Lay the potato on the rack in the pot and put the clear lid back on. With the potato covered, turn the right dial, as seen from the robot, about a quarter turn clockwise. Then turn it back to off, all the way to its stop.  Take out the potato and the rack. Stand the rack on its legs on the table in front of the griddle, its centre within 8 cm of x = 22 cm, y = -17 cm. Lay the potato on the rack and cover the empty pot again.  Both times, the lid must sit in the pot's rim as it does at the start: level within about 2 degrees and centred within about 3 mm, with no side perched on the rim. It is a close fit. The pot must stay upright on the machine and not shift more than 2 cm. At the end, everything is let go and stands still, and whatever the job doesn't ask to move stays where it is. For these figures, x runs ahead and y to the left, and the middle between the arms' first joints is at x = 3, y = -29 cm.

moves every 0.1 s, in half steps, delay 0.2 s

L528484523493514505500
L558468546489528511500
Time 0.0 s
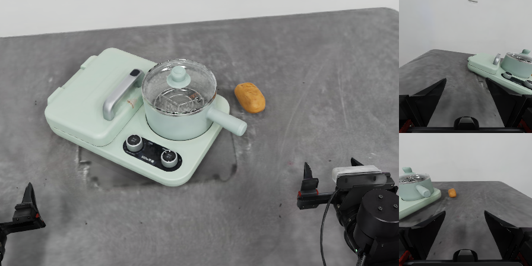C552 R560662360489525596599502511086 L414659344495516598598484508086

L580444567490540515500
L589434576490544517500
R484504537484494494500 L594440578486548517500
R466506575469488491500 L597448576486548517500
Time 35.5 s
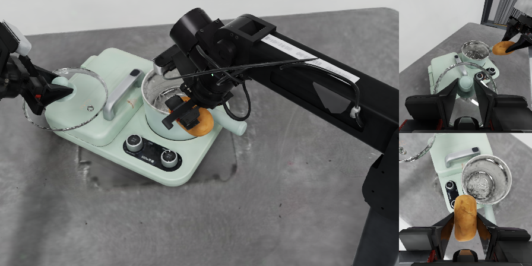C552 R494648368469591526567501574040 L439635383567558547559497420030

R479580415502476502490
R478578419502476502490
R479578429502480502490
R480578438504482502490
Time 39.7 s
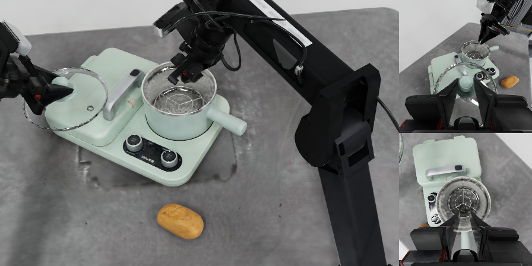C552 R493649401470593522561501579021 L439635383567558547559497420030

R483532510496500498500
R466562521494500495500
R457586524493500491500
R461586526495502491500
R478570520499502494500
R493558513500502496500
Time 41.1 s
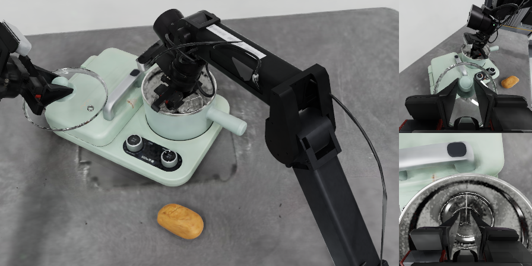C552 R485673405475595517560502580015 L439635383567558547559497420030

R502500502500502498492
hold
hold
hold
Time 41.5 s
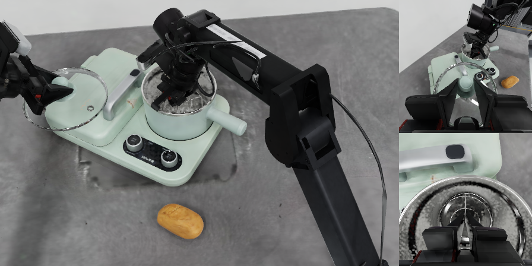C552 R485673405475595517561501579002 L439635383567558547559497420030

hold
R500470500
R500438500
R502412498504500504499
R503410492503500506499
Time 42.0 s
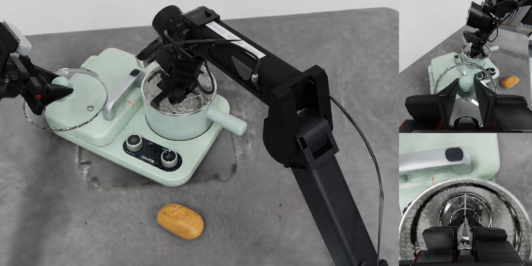C552 R484667406476595518561501579002 L439635383567558547559497420030

R503410490507498511499
R501406488509498515499
R503416450501498506499
R509422412494498497499
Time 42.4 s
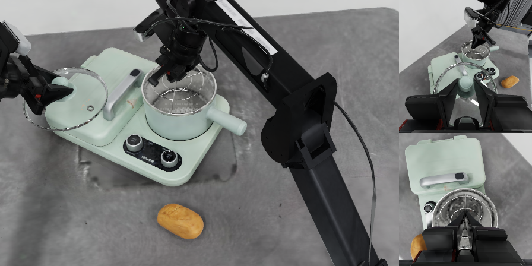C552 R485651405471593523561500579002 L439635383567558547559497420030

R494454381493500493499
R474482367494498495499
R456504377
R449514386502502502499
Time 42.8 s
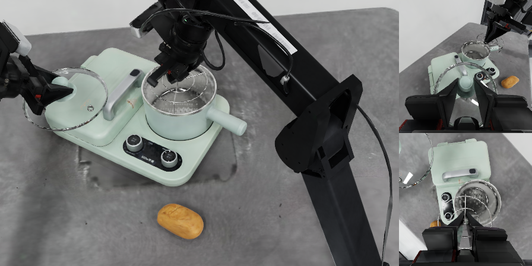C552 R484642385474595518560501580002 L439635383567558547559497420030

R446536400
R443554406
R440566415504504502499
R440570421
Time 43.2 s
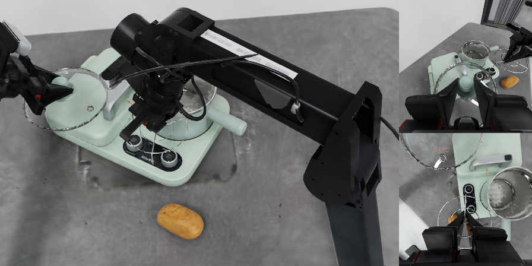C552 R473652360476596516559501581002 L439635383567558547559497420030

R440572421502504504499
R440572421
R441576428502504502499
R447580432
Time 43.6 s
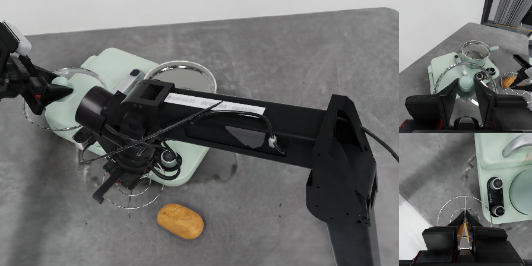C552 R464666345476596516559501581002 L439635384567558547559497420030

R466576460
R482570484
R490554503
R491542507
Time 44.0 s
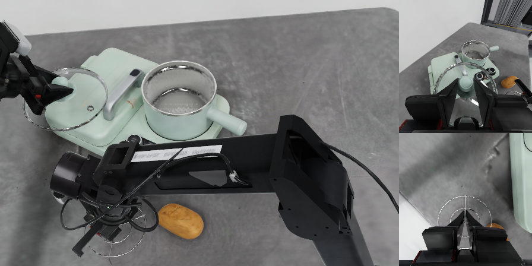C552 R458682334477596516559501581002 L439635384567558547559497420030

R493520507
R495504506
R498500504502500502517
R500500504500500500517
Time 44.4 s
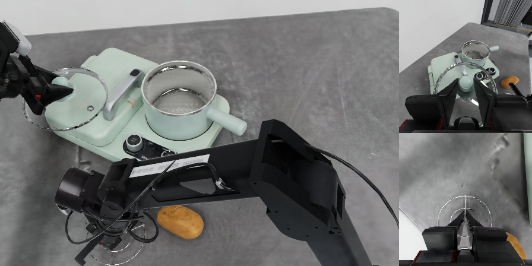C552 R457687334476596517559501581002 L439635384567558547559497420030

R500500504500500500511
R500498504
hold
hold
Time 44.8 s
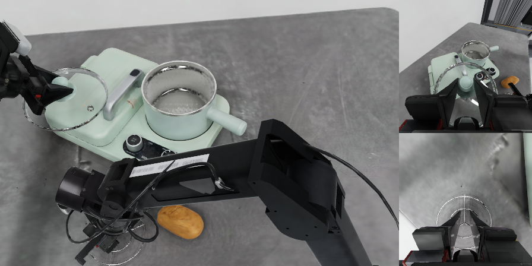C552 R457688335476596517560501580018 L439635384567558547559497420030

hold
R502462498500500500505
R506424497500500500505
R546416501505494509521
R586432505509490513519
R612458510510486515531
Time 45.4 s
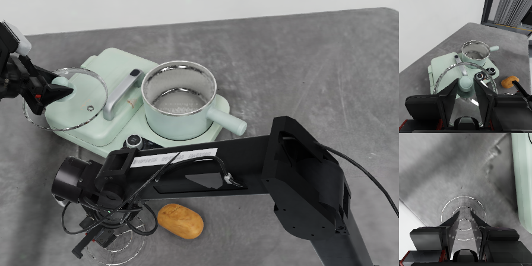C552 R459677335473595518559502581030 L439635383567558547559497420030

R613470514512482519522
R605476511512482519528
R593476510512482519518
R570480507508484517517
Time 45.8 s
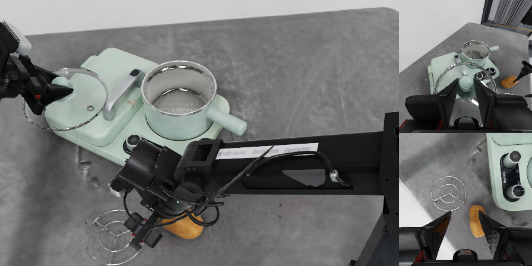C552 R486670337462590522551501586073 L439635384567558547559497420030

R552484505507486513509
R522490500505490509505
R502494498502494504500
R494496497
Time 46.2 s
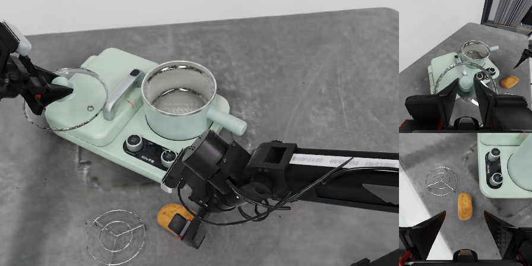C552 R495668338456587523547500588085 L439635384567558547559497420030

R494496497
R496496498
R496496498
R496496500
R498498500
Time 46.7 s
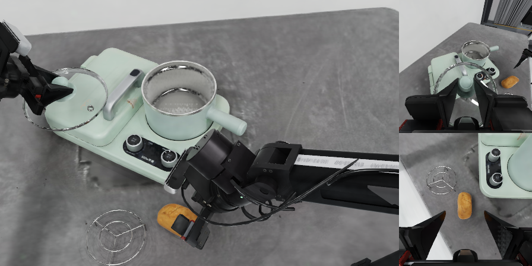C552 R495668338455586522546501589086 L439635384567558547559497420030

hold
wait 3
R485530509500502500495
R472558517500502500495
R472570517502502500491
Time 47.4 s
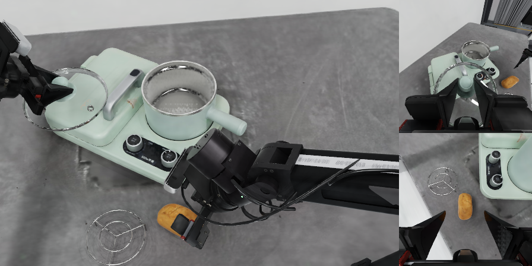C552 R493671339455586522545501589083 L439635384567558547559497420030

R474564515502502502493
R480552514502502504492
R485546510502502502495
R491524505
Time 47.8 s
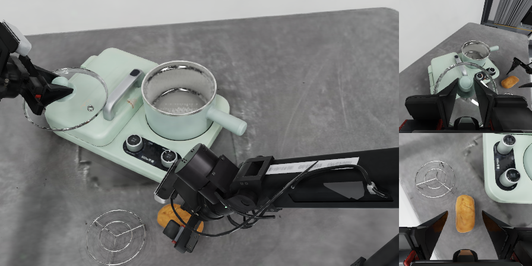C552 R489683341455586522546501589073 L439635384567558547559497420030

R496508504
hold
hold
hold
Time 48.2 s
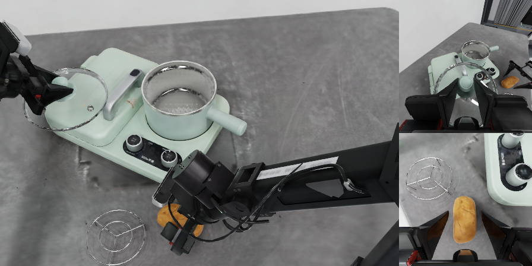C552 R488685342454586523546501589071 L439635384567558547559497420030

R500502500500500500460 L535500514498498500490
R500502500500500500460 L568500527496498498490
R502502500500500500460 L598500542496496498490
R502502498500500500461 L605496549496492498490
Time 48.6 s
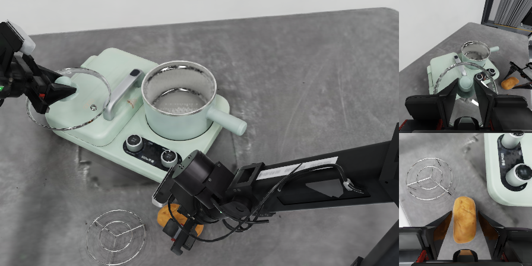C552 R488685342454586523546501589040 L445636385567559545559495419030

R502502498500500500461 L607496555496488498490
R502502500500500500461 L607496557496488498490
R502464500 L607498557496488498490
R500428500 L607498557498488498490
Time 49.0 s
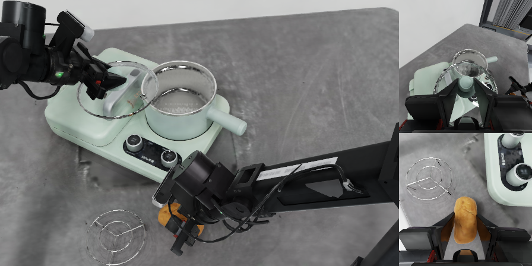C552 R488686342454586523546501589040 L468636393568559544560490421030

R469412493 L597500552498490498490
R444424482 L587502549498490498490
R415460469 L549522533500490500490
R401486468498500496490 L516540520502492500490
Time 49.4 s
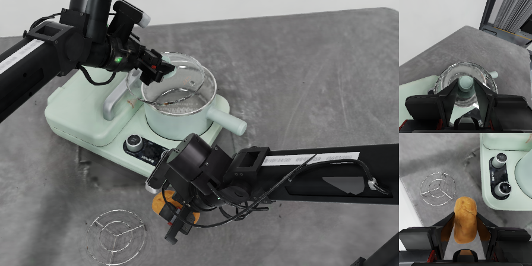C552 R480670340453585523545501589040 L490638402567559544562486423030

R399502469 L494530516502494502490
R404502474 L494508516504494502490
R437522485 L495494512506496501490
R468542495 L497492512506496501490
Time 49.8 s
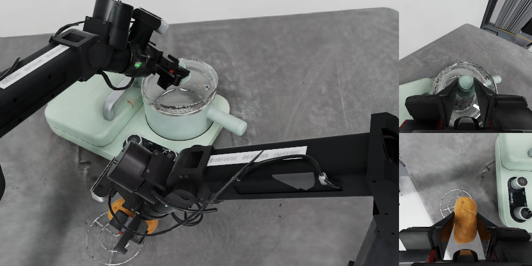C552 R463670335454586521544501590040 L491644403567560544564485424030

R488546501 L497492510506496501490
R493538505 L497492510506496501490
R493518505 L497494508
R493504505 L498496504
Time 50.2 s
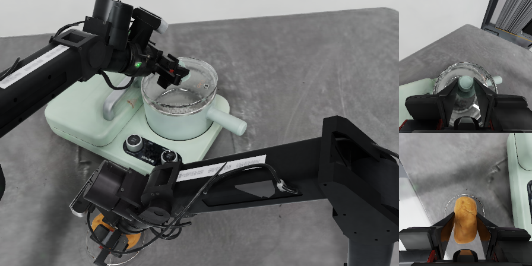C552 R459678333455587521544501590040 L490643404566559546564486425030

R498502504
hold
hold
hold
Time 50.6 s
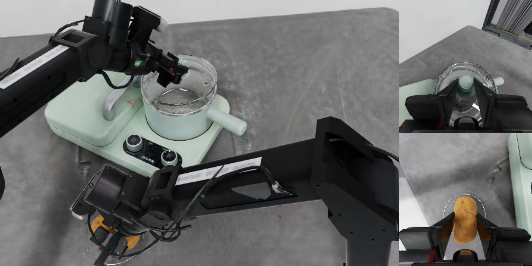C552 R458678333454586521544501590040 L490643404566559547565487425030

hold
hold
hold
R500500500500500500533 L502510500
